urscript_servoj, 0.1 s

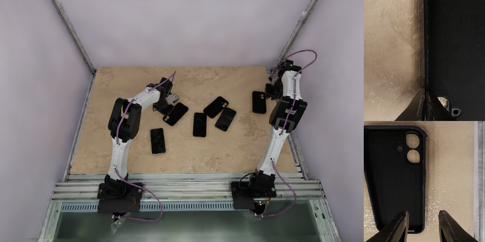R joints -19 143 135 -75 -2 -10, 482 -471 66, 11 -2 -99, -17 -99 0, 28. L joints -24 127 96 -48 6 15, 417 103 18, 13 -17 -98, -64 -77 5, 0. Camera -172 34 970, 49 -1 -87, -1 -100 1
servoj([-0.3384, 2.4931, 2.3527, -1.3171, -0.0284, -0.1734]) # right
rq_move(174) # right
servoj([-0.4206, 2.2190, 1.6686, -0.8374, 0.1047, 0.2643]) # left
rq_move(254) # left

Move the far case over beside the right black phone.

servoj([-0.3365, 2.5190, 2.2667, -1.1996, -0.0320, -0.1705]) # right
servoj([-0.4252, 2.2184, 1.6683, -0.8352, 0.0978, 0.2673]) # left
rq_move(255) # left
